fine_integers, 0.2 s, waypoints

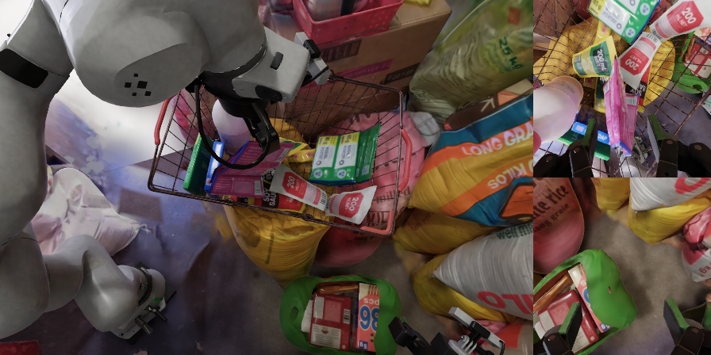R 349 -369 406, 47 -1 -88, -2 -100 0, 90. L 412 99 680, 17 -8 -98, -48 -88 -1, 59. Camera 184 -80 1122, 34 25 -91, 59 -81 0
34899,-36888,40617,30403,-286,7522,9034,41176,9941,68028,29954,-7707,2855,5885

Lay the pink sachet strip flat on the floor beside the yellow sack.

34899,-36889,40618,30402,-286,7522,9034,40897,10140,67990,30026,-7606,2952,5850
